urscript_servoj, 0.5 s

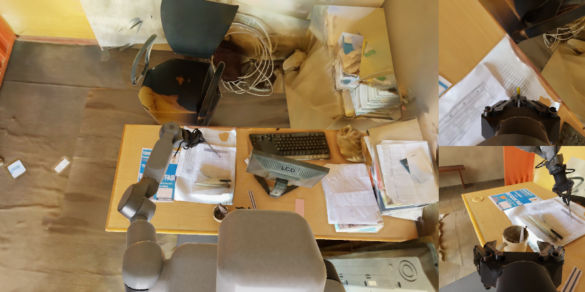R joints 78 -72 -156 118 -14 -10 -44, 249 -7 102, 41 73 -55, 87 -49 0, 89. L joints 18 -71 11 -41 -120 38 -40, 636 129 14, 30 -41 -86, 61 -61 50, 6. Camera 13 33 1465, 38 1 -93, 4 -100 0
servoj([1.3671, -1.2542, -2.7297, 2.0557, -0.2378, -0.1762, -0.7627]) # right
rq_move(0) # right
servoj([0.3181, -1.2454, 0.1894, -0.7072, -2.0868, 0.6688, -0.7027]) # left
rq_move(239) # left

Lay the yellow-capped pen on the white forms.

servoj([1.3654, -1.2557, -2.7276, 2.0530, -0.2391, -0.1741, -0.7634]) # right
servoj([0.3139, -1.2473, 0.1919, -0.6984, -2.0893, 0.6715, -0.7065]) # left
rq_move(205) # left
